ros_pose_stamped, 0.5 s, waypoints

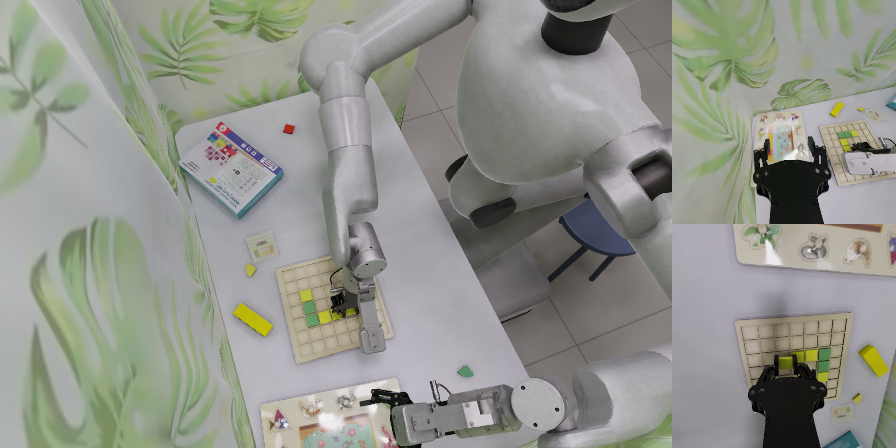R 374 148 36, 12 15 -98, 99 -9 10, 24. L 428 378 242, 78 -14 -60, -17 -99 1, 71. Camera 482 351 985, -14 -39 -91, -94 34 0
right_pose: {position: {x: 0.3743, y: 0.1479, z: 0.0359}, orientation: {x: -0.734, y: -0.673, z: -0.095, w: 0.018}}
right_gripper: {position: 0.0238}
left_pose: {position: {x: 0.4283, y: 0.3781, z: 0.2424}, orientation: {x: 0.892, y: -0.075, z: 0.443, w: 0.043}}
left_gripper: {position: 0.0706}

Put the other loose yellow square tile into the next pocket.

right_pose: {position: {x: 0.3739, y: 0.1503, z: 0.0337}, orientation: {x: -0.733, y: -0.673, z: -0.096, w: 0.018}}
right_gripper: {position: 0.0126}
left_pose: {position: {x: 0.4282, y: 0.3781, z: 0.2422}, orientation: {x: 0.892, y: -0.075, z: 0.443, w: 0.043}}
